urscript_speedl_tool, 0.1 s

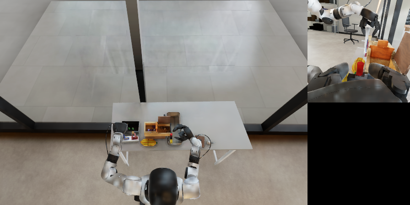R 124 1077 433, -99 6 -15, -16 -8 98, 34, tips -21 78 124, -20 120 117, -53 60 56. L -208 1071 436, -3 100 3, 26 -2 97, 37, tips 3 60 128, 3 105 132, 42 40 58. Camera 1204, -1 85 53, 100 1 0

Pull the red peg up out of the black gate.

speedl(in_tool([0.000, 0.000, 0.000, 0.00, 0.00, 0.00]), a=5) # right
rq_move(172) # right
set_thumb([0.000, 0.000, 0.000]) # right
set_index([0.000, 0.000, 0.000]) # right
set_middle([0.000, 0.000, 0.000]) # right
speedl(in_tool([0.059, 0.000, 0.057, 0.35, -0.36, -1.15]), a=5) # left
rq_move(158) # left
set_thumb([0.000, 0.000, 0.000]) # left
set_index([0.000, 0.000, 0.000]) # left
set_middle([0.000, 0.000, 0.000]) # left
